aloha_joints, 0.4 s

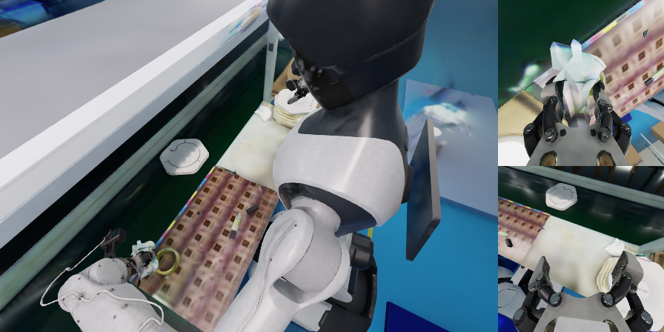R joints -124 -62 167 -130 4 -39 79, 258 -440 281, 77 33 -54, 39 -92 -1, 120. L joints 52 -30 -57 -78 10 -30 -71, 436 391 85, 17 -38 -91, -53 -81 25, 47. Camera 48 363 845, 26 -52 -81, -89 -45 0
[0.911, -0.517, -1.001, -1.360, 0.177, -0.526, -1.246, 0.39, -2.165, -1.078, 2.907, -2.266, 0.063, -0.675, 1.372, 1.00]

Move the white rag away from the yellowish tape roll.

[1.051, -0.409, -1.064, -1.395, 0.131, -0.365, -1.096, 0.37, -2.165, -1.078, 2.907, -2.266, 0.063, -0.675, 1.372, 1.00]
